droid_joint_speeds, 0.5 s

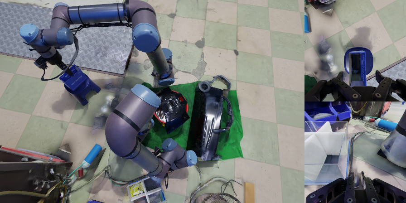R joints 74 -87 146 -120 -124 -45, 195 -396 17, -53 -43 -73, -63 77 0, 21. L joints -65 -73 74 -91 -90 135, -499 -57 296, 1 0 -100, -95 33 -1, 88. Camera 171 -354 1132, -13 33 -94, 93 35 0

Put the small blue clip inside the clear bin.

[0.00, 0.00, 0.00, 0.00, 0.00, 0.00, 0.76, 0.00, 0.00, -0.02, 0.01, 0.00, 0.00, 0.00]
